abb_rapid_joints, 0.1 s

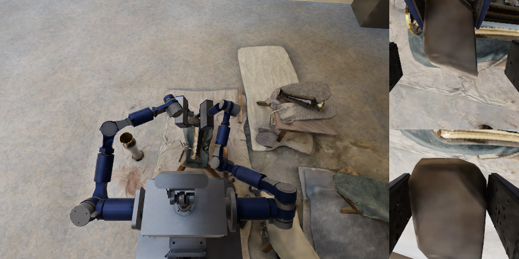R joints -45 130 117 -81 -22 101 79, 543 -45 447, 24 41 -88, -97 0 -26, 50. L joints -27 98 21 -60 -121 64 30, 526 2 500, 24 -26 -94, -97 0 -25, 76. Camera -120 -44 1502, 50 1 -87, 0 -100 -1
T_ROB_R: MoveAbsJ [-45.0,130.1,116.7,-81.5,-22.3,100.8,79.1], vmax, fine, tool0;
T_ROB_R: g_MoveTo 50.2;
T_ROB_L: MoveAbsJ [-27.3,97.8,21.5,-59.9,-120.6,64.1,29.8], vmax, fine, tool0;
T_ROB_L: g_MoveTo 76.2;

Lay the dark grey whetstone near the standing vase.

T_ROB_R: g_MoveTo 9.2;
T_ROB_L: MoveAbsJ [-26.1,98.4,22.2,-59.6,-119.9,62.4,29.0], vmax, fine, tool0;
T_ROB_L: g_MoveTo 76.7;
